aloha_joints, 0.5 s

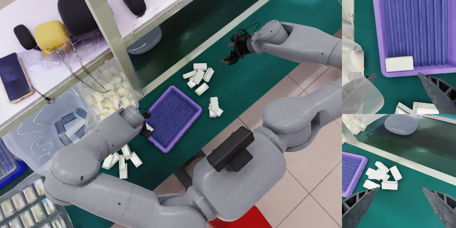R joints -43 17 15 -114 77 26 15, 347 -393 191, 49 22 -84, 39 -92 -1, 82. L joints -18 -64 58 -106 -77 30 -10, 345 115 74, 4 -11 -99, -99 -10 -3, 81. Camera 120 124 1089, 18 -15 -97, -64 -77 0
[-0.310, -1.124, 1.016, -1.850, -1.347, 0.522, -0.175, 0.98, -0.758, 0.300, 0.259, -1.983, 1.345, 0.459, 0.266, 0.99]

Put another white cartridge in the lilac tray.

[-0.234, -1.104, 1.066, -1.584, -1.042, 0.342, -0.688, 1.00, -0.758, 0.300, 0.259, -1.983, 1.345, 0.459, 0.266, 0.99]
